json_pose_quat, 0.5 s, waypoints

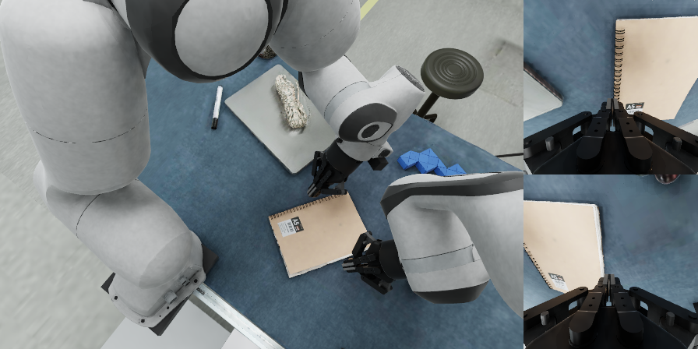R 208 -94 54, -26 45 -86, -58 -78 -23, 1. L 313 63 54, -47 17 -86, -58 -80 17, 1. Camera 0 -6 802, 34 24 -91, 57 -82 -1
{"right": {"position": [0.208, -0.094, 0.054], "rotation": [0.183, -0.922, 0.278, 0.195], "gripper": 0.001}, "left": {"position": [0.313, 0.063, 0.054], "rotation": [0.000, 0.911, -0.319, -0.261], "gripper": 0.001}}

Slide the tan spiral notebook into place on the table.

{"right": {"position": [0.210, -0.093, 0.031], "rotation": [0.174, -0.925, 0.272, 0.199], "gripper": 0.000}, "left": {"position": [0.318, 0.060, 0.028], "rotation": [0.002, 0.914, -0.316, -0.254], "gripper": 0.000}}
